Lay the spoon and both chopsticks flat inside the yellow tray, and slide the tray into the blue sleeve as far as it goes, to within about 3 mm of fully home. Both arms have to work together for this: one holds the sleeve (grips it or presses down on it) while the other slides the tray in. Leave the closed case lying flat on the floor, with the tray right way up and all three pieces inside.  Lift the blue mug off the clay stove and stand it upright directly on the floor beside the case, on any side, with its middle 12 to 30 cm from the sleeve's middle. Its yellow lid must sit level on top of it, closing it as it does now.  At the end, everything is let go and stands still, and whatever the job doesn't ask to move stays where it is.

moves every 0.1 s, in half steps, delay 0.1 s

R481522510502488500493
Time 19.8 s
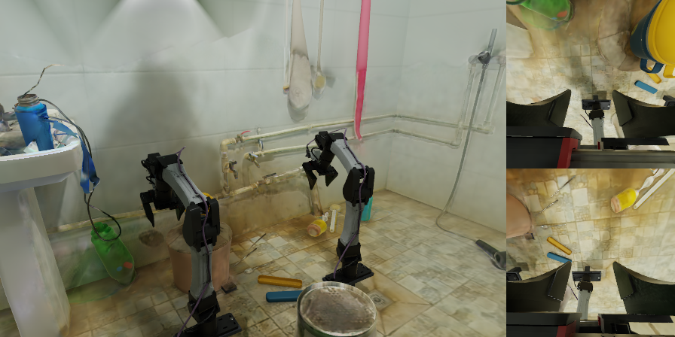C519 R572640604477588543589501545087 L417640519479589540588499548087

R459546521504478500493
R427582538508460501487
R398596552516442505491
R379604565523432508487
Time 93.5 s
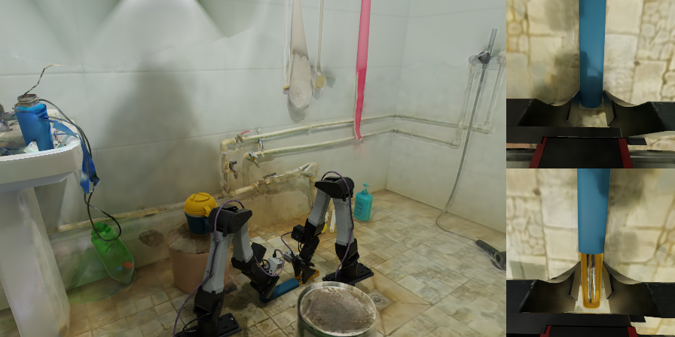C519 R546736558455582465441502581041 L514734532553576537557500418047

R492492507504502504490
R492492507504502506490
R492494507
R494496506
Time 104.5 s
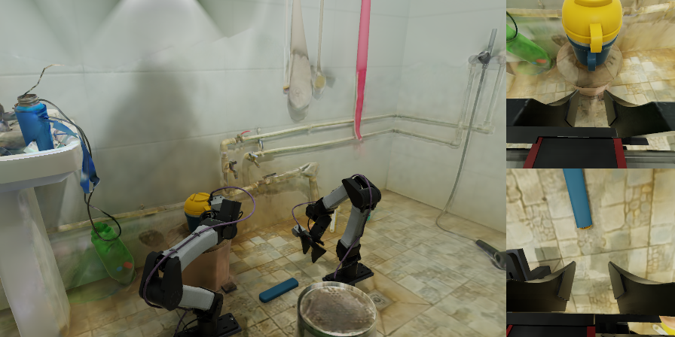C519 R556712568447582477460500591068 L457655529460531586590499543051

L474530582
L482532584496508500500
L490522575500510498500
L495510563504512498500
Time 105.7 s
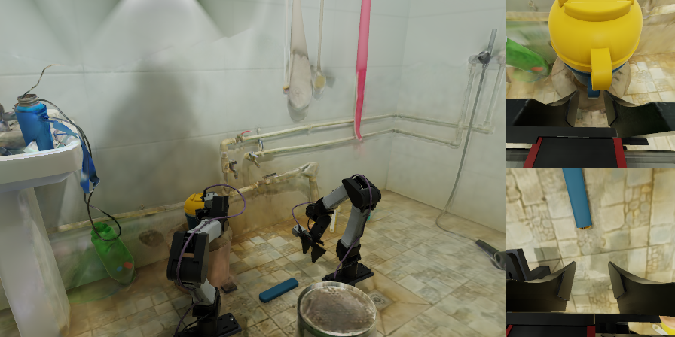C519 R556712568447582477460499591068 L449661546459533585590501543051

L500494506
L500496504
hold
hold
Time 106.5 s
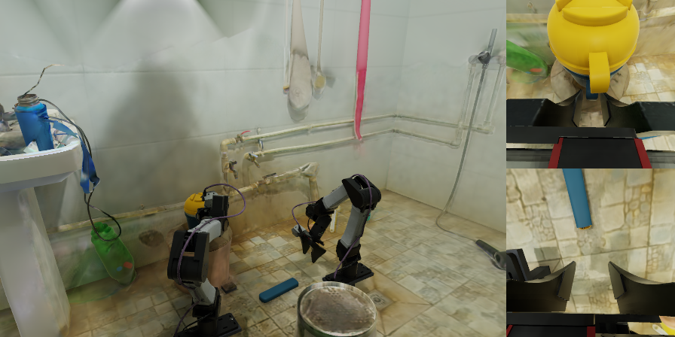C519 R556712568447582477460499591068 L450660547459532586590500543028

L500500498500500500481
L500502498500500500481
L500500498500500500481
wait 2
L500474498
L500448498
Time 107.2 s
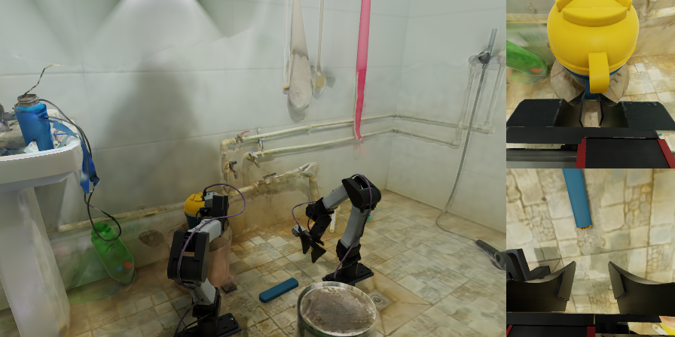C519 R556712568447582477460499591068 L450660547460532586591501543020

L510418501
L519396509
L558412526506504498490
L593442535506506498490
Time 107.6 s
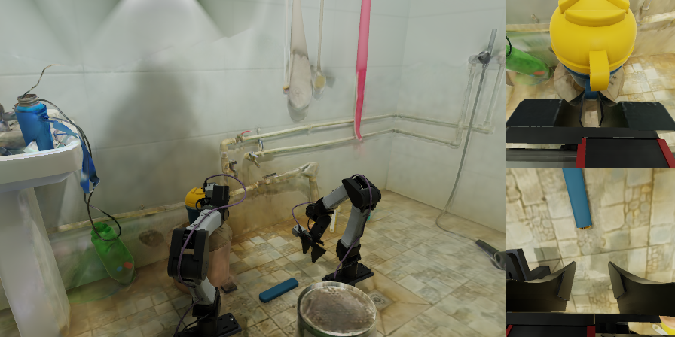C519 R556712568447582477460499591068 L452650548462534586592501540020

L617474541502506498490
L620482543504502498490
L612472546508496495490
L608460548514494493490
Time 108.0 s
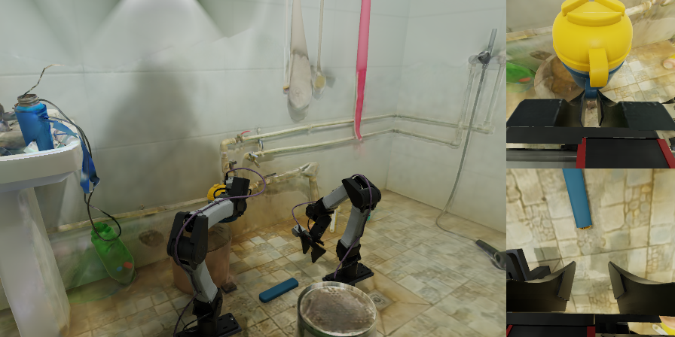C519 R556712568447582477460499591068 L476649556473538588596505527020

L608462548515492493490
L610472548515494493490
L600508543514494493490
L589538539512494493490
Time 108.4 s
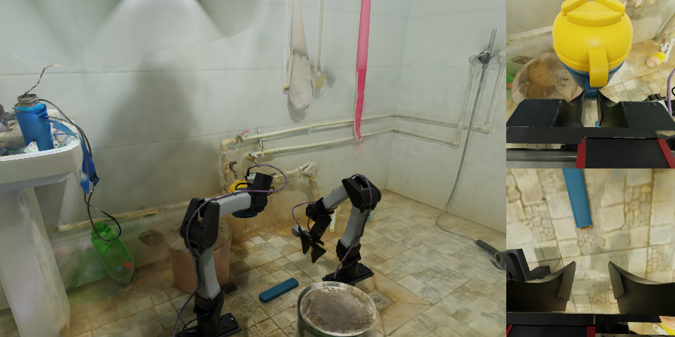C519 R556712568447582477460499591068 L497649564478538590598504522020

L559568532514490493490
L540586529517488491490
L517602519519488490490
L505612514519486490490
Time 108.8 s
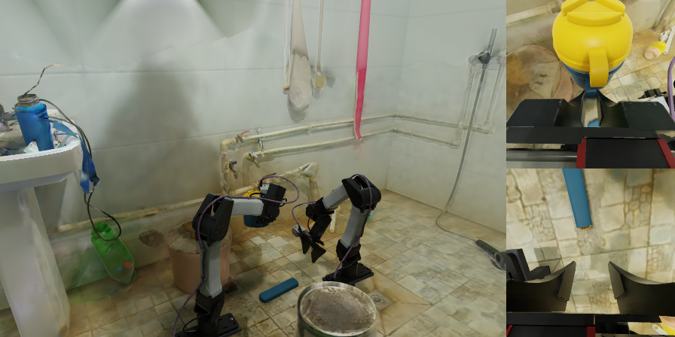C519 R556712568447582477460499591068 L505664566479540589598506520020

L503612514521488490490
L507606515523488488490
L507602517525488486490
L507602517525488486490
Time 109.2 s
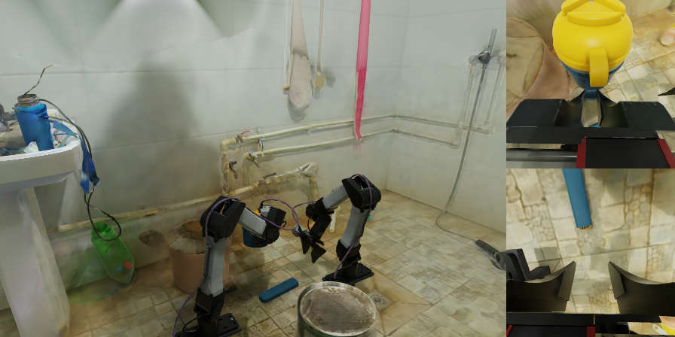C519 R556712568447582477460499591068 L505689566478541588598508520020

L507602514525488486490
L505602514523488486490
L505588512523488486490
L503576512523488486490
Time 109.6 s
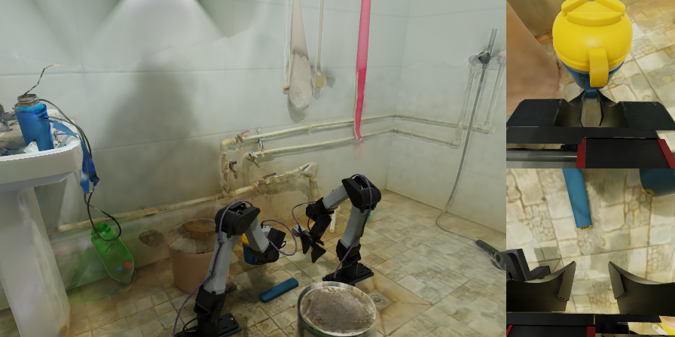C519 R556712568447582477460499591068 L505712567478541588598508520020

L503546510523488486490
L501526508523490488490
L498528498514492493490
L493536492510494495490
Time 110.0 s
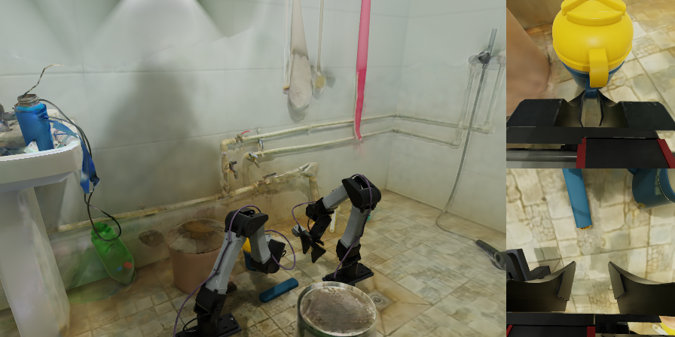C519 R556712568447582477460499591068 L506721569478535591597501523020

L493532488504494498490
L491528485
L491526483
L491526483496496504490
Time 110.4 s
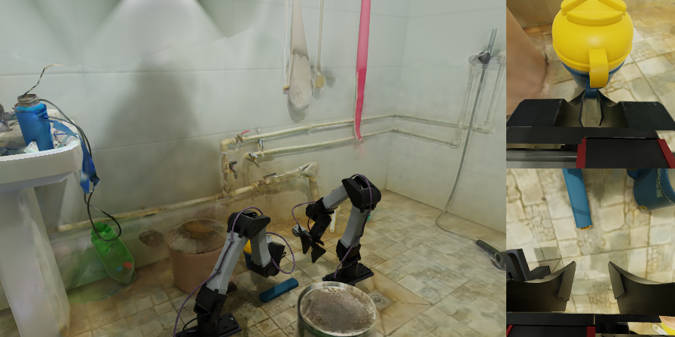C519 R556712568447582477460499591068 L507721570478532592597498524020

L491524483496496502490
L491524483496496502490
L489524483496496504490
L489522483494498504490
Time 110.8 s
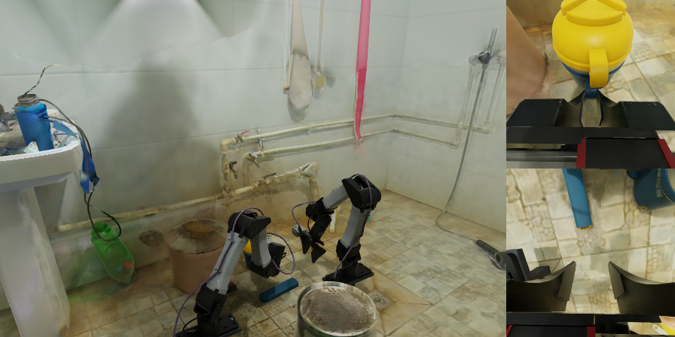C519 R556712568447582477460499591068 L507722570477531592597497525020

L489522483494498504490
L489520485492500505490
L489518487492500507490
L491516491492500507490
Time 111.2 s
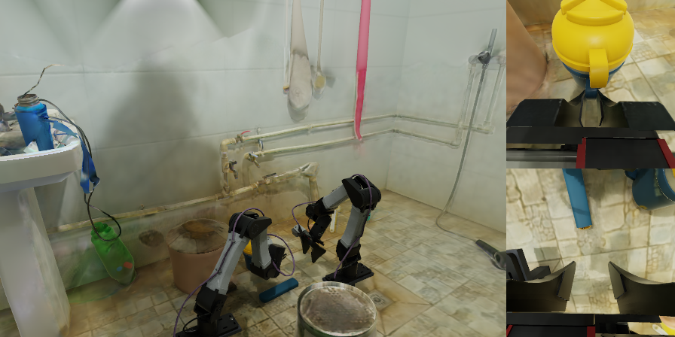C519 R556712568447582477460499591068 L506723569477531592597497525020

L494510494494500504490
L498504498
hold
hold
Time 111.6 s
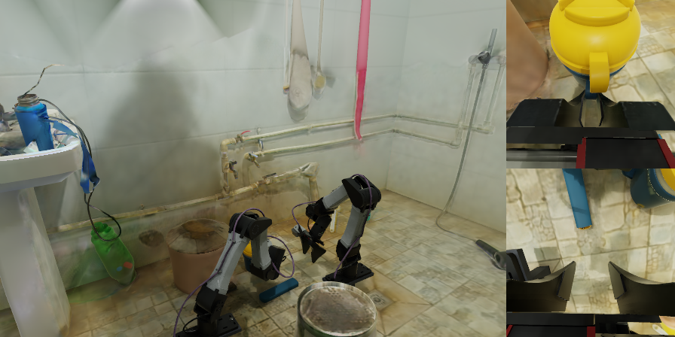C519 R556712568447582477460499591068 L505725568476533591597500525020

hold
L500496502
L500496502
L500496502
L500496504
L502496502
L502496502
L502496504502500500527
L502496504502500500527
L502494504502500500524
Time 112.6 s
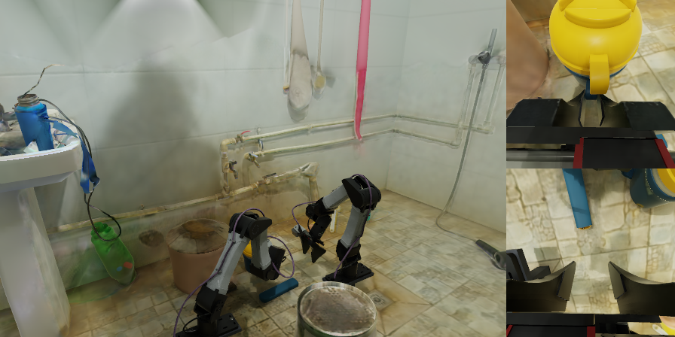C519 R556712568447582477460499591068 L505725567476534591597501525033

L504492506
L504490506
L504490506
L504490506
L509482487
L514474467
L520458444
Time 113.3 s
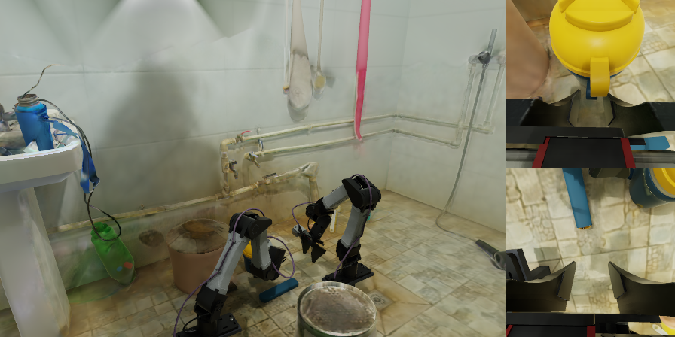C519 R556712568447582477460499591068 L505726567476534591597502525046

L521442428
L517422433504496496500
L509418437504494496500
L498430444500494498500
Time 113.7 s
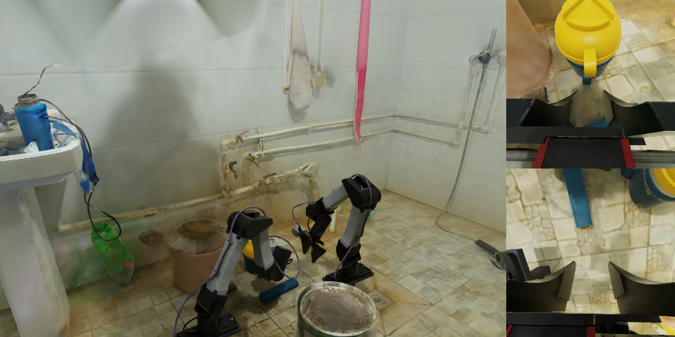C519 R556712568447582477460499591068 L511717557479533592597500523046

L492444446498494502500
L485472459496494504500
L482490471496494506500
L481502481496494506500
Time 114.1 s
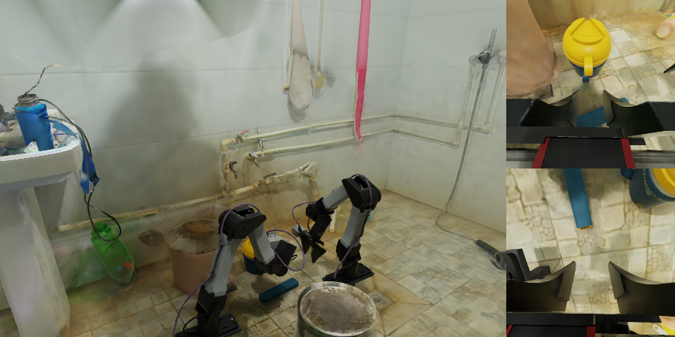C519 R556712568447582477460499591068 L512708552478532592597498524046

L483500485496496504500
L487498487
L489496489
L493494492
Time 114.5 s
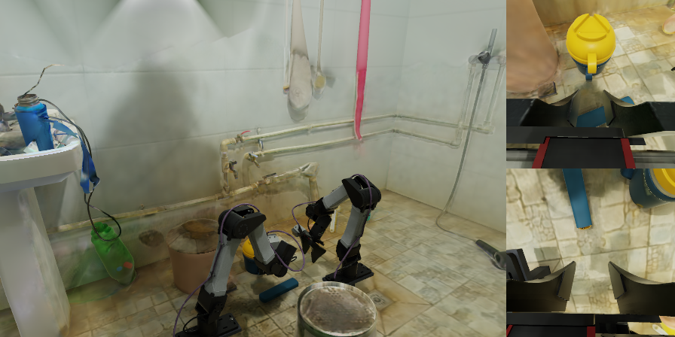C519 R556712568447582477460499591068 L511709551476533591597500525046

L498492496
L500494498
hold
hold
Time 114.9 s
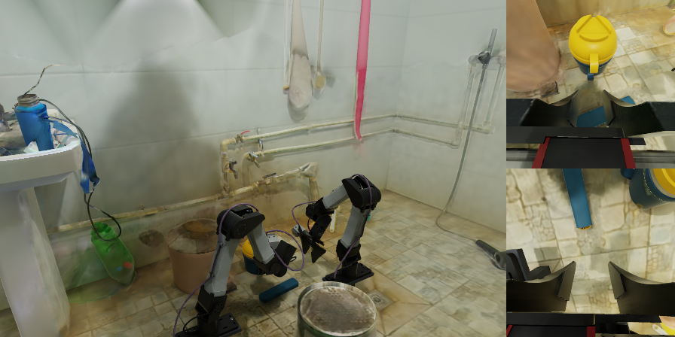C519 R556712568447582477460499591068 L510708550476533591597500526046

hold
hold
hold
hold
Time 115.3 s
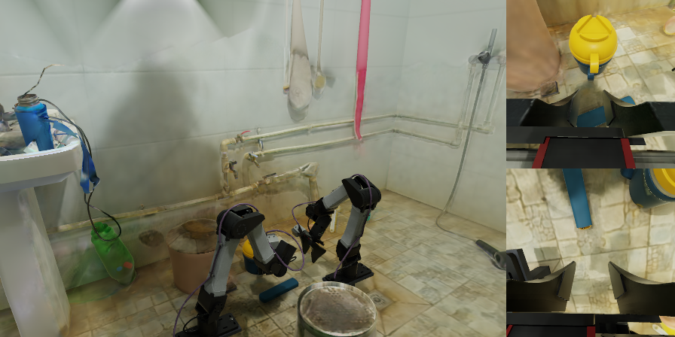C519 R556712568447582477460499591068 L510708550476533591597500526046

hold
hold
hold
hold
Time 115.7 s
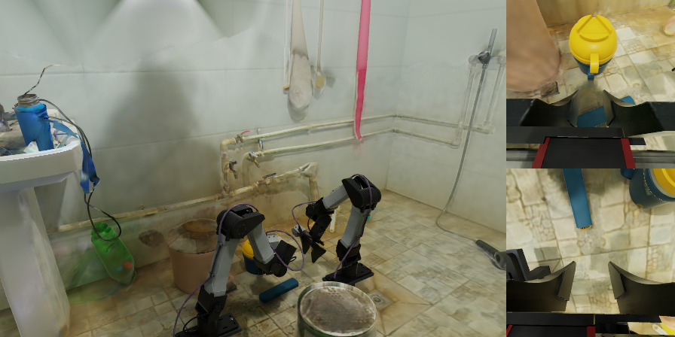C519 R556712568447582477460499591068 L510708550476533591597500526046

hold
hold
hold
hold
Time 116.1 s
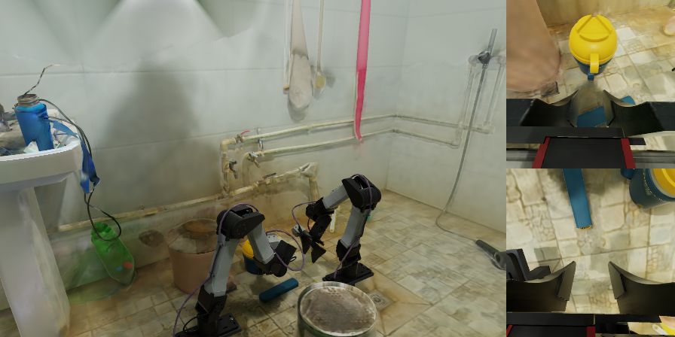C519 R556712568447582477460499591068 L510708550476533591597500526046

done
